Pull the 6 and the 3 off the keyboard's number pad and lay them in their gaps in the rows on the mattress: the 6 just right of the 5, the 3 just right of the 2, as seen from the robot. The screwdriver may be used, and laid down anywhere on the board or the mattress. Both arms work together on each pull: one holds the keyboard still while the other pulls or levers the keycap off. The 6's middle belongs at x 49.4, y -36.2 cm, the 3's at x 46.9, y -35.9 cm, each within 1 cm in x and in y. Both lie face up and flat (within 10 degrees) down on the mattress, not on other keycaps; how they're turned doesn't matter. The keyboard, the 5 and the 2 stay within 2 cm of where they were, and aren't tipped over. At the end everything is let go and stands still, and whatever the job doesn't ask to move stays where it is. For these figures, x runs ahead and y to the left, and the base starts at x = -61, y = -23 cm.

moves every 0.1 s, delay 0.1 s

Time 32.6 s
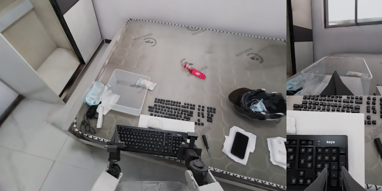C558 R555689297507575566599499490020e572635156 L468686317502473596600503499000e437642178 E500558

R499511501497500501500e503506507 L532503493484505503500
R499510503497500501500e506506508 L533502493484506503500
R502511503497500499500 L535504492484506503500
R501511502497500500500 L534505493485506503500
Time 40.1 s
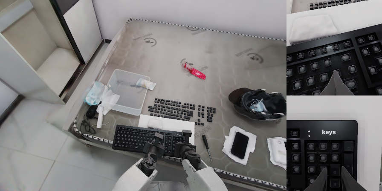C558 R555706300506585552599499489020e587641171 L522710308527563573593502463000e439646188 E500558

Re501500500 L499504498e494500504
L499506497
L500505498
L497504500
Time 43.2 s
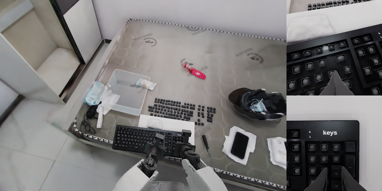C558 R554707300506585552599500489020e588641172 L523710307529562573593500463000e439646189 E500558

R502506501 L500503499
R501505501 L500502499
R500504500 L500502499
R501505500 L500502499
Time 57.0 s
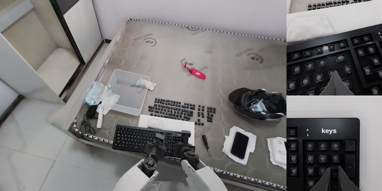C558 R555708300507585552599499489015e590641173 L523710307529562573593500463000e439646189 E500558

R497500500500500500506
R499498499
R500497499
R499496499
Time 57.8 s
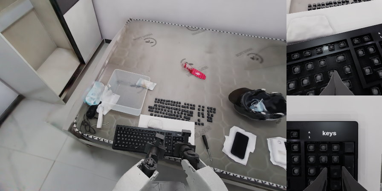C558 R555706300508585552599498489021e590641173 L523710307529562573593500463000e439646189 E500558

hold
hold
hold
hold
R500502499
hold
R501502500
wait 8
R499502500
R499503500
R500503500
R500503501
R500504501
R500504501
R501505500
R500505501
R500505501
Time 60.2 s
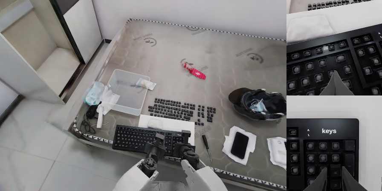C558 R555708300508585552599498488021e590641173 L523710307529562573593500463000e439646189 E500558

R500504501
R500504501
R500505502
R500504502
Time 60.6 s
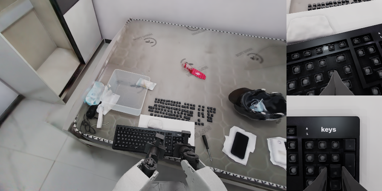C558 R555709300507585552599498488021e590641173 L523710307529562573593500463000e439646189 E500558

R500503501
R500502501
R500502501
R500502501
R500502500
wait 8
R501501500500500500490
R503502500500500500490
R501501500500500501494
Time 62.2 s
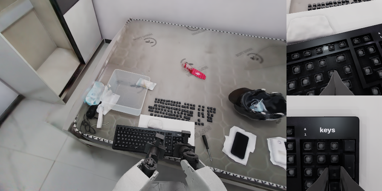C558 R556709300508585552599498488016e590641173 L523710307529562573593500463000e439646189 E500558

hold
hold
hold
R500501500500500500506
hold
hold
hold
hold
hold
R500502500
R500502500
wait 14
R500500500
hold
R500499500
R500498499
R500496499
R500493499
R499488499
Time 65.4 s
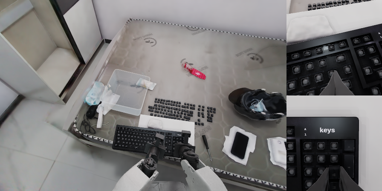C558 R556708300508585552599498488016e590641173 L523710307529562573593500463000e439646189 E500558

R500485499
R511490505
R520492512499501500500
R527491520499502500500
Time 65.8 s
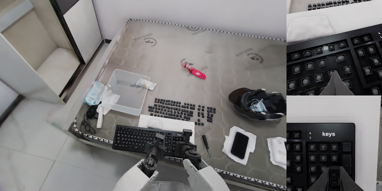C558 R558704300507586550599499488016e591641174 L523710307529562573593500463000e439646189 E500558

R529490524499501500500
R529488526499501500500
R530492525
R530496525499501499500
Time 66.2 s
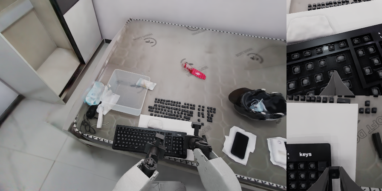C558 R569699310507587549599500486016e595643180 L523710307529562573593500463000e439646189 E500558

R530499524e524503526
R531502524498501499500e529501527
R536503526
R534504526499501499500
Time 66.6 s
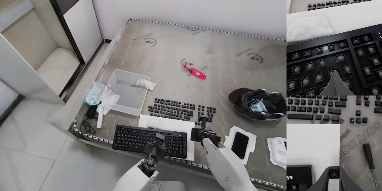C558 R579700318507588547599500485016e601643188 L523710307529562573593500463000e439646189 E500558

R531506524498502500500
R530509523e529495528
R529509524499501499500e536492530
R537508526499501498500e537490531
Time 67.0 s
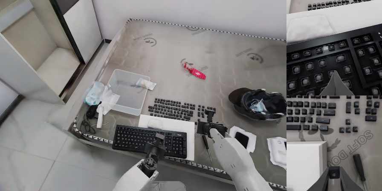C558 R588703326505590544599502484016e608642197 L523710307529562573593500463000e439646189 E500558

R542507528499502497500
R535507527499501498500
R530509525e524490529
R529510523498501500500e527487530
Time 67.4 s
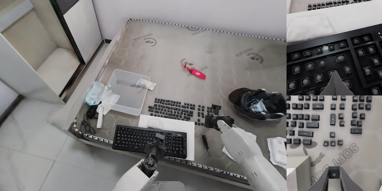C558 R601706336507590542598500482016e618639209 L523710307529562573593500463000e439646189 E500558

R536507524
R541506528499502497500
R532510526499502499500
R529513524e516488531
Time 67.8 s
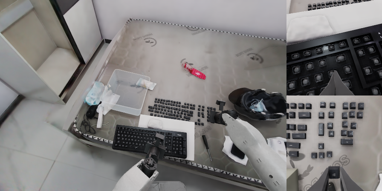C558 R613711345507592540598501481016e625635220 L523710307529562573593500463000e439646189 E500558

R525518521499501499500e516487532
R533517522498501498500
R539513526499503498500
R526517523
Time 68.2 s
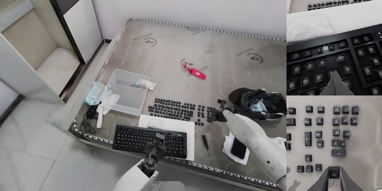C558 R624720353507593536598501479016e628631232 L523710307529562573593500463000e439646189 E500558

R517520516
R512520511499501499500e496497523
R508517508e497497520
R509512508
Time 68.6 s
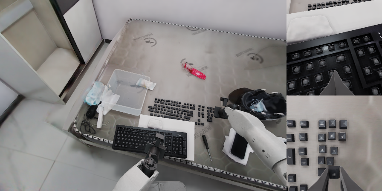C558 R628729356507594534598501479016e627629241 L523710307529562573593500463000e439646189 E500558

R509504509500501499500
R506503508
R505506506
R504508504
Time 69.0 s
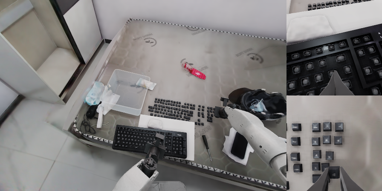C558 R632729359508593535597501477016e626629244 L523710307529562573593500463000e439646189 E500558

R502508503
R502507504499500500500e500498510
R503507505e500497511
R505502506
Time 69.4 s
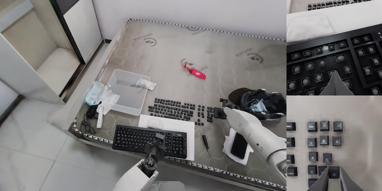C558 R632733359507594533598501478016e624628247 L523710307529562573593500463000e439646189 E500558

R505499505
R503500502
R502501501
R502501501
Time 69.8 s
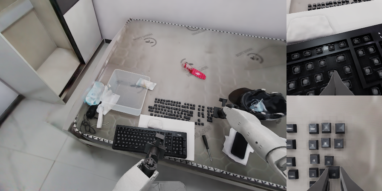C558 R632734360507594533597501478016e624628249 L523710307529562573593500463000e439646189 E500558

hold
hold
hold
hold
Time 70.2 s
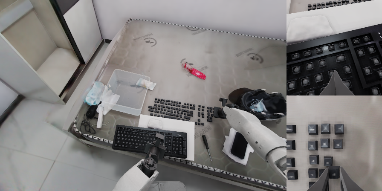C558 R632733361507594534598501478016e624628249 L523710307529562573593500463000e439646189 E500558

hold
R502504501
R503506502
R503505502
R501506503
R499508503
